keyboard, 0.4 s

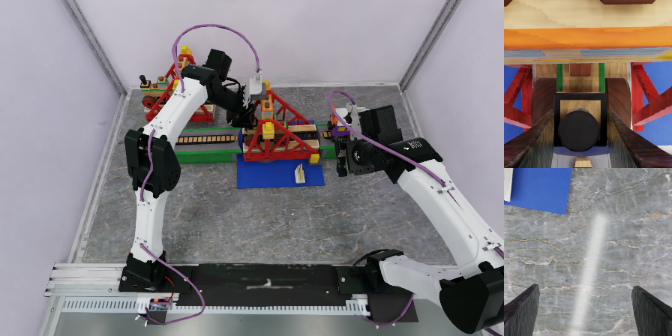R 244 668 377, -10 82 56, 99 0 17, 60. L -25 689 554, 76 65 1, 1 1 -100, 31. Camera 850, -3 87 49, 100 3 0

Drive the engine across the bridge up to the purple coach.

L> d7 f1 x14
